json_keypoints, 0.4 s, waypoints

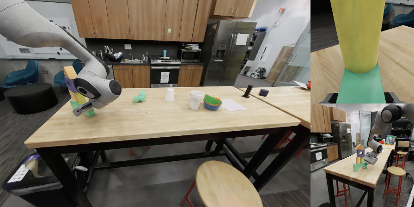R 558 -35 57, 25 77 -59, 95 -32 -1, 36. Camera 43 -465 414, 86 8 -50, 11 -99 3
{"arm": {"points": [527.7, -127.1, 127.2, 531.4, -26.1, 56.7, 584.6, -43.9, 56.3]}}

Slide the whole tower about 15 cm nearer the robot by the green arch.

{"arm": {"points": [442.0, -127.2, 135.8, 448.0, -27.0, 65.1, 496.6, -43.4, 64.7]}}
